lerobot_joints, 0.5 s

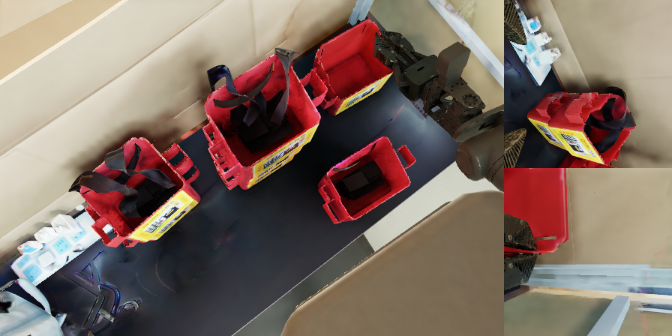R joints 19 -25 -1 -76 -29 -18 9, 423 -416 133, 95 1 -32, 1 -100 -3, 3. L joints 70 26 39 -126 27 3 -36, 226 382 260, 73 -38 -57, -46 -89 0, 95. Camera 179 50 992, 15 -9 -98, -51 -86 0
{"right_j1.pos": 19.5, "right_j2.pos": -25.2, "right_j3.pos": -0.8, "right_j4.pos": -76.1, "right_j5.pos": -28.9, "right_j6.pos": -18.0, "right_j7.pos": 8.8, "right_grip.pos": 3, "left_j1.pos": 69.8, "left_j2.pos": 25.8, "left_j3.pos": 39.1, "left_j4.pos": -125.6, "left_j5.pos": 27.5, "left_j6.pos": 3.2, "left_j7.pos": -36.1, "left_grip.pos": 100}

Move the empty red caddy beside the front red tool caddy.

{"right_j1.pos": 27.2, "right_j2.pos": -29.2, "right_j3.pos": -4.5, "right_j4.pos": -91.1, "right_j5.pos": -32.7, "right_j6.pos": -11.1, "right_j7.pos": 5.3, "right_grip.pos": 0, "left_j1.pos": 69.8, "left_j2.pos": 25.8, "left_j3.pos": 39.1, "left_j4.pos": -125.6, "left_j5.pos": 27.5, "left_j6.pos": 3.2, "left_j7.pos": -36.1, "left_grip.pos": 100}
